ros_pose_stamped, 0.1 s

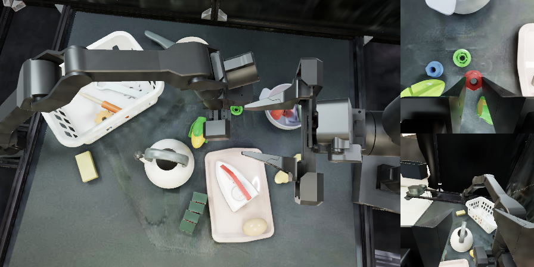R -2 -72 343, -1 98 -22, 99 3 12, 60. L 133 -51 49, 2 -30 -95, -100 -9 0, 20. Camera -115 -6 712, 27 1 -96, 10 -100 2
right_pose: {position: {x: -0.0019, y: -0.0724, z: 0.3425}, orientation: {x: -0.516, y: -0.586, z: -0.466, w: 0.417}}
right_gripper: {position: 0.0604}
left_pose: {position: {x: 0.1333, y: -0.0514, z: 0.0488}, orientation: {x: 0.729, y: -0.668, z: 0.112, w: 0.105}}
left_gripper: {position: 0.0201}

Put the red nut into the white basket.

right_pose: {position: {x: -0.0020, y: -0.0724, z: 0.3423}, orientation: {x: -0.516, y: -0.586, z: -0.466, w: 0.417}}
right_gripper: {position: 0.0601}
left_pose: {position: {x: 0.1333, y: -0.0501, z: 0.0512}, orientation: {x: 0.727, y: -0.669, z: 0.110, w: 0.106}}
left_gripper: {position: 0.0040}
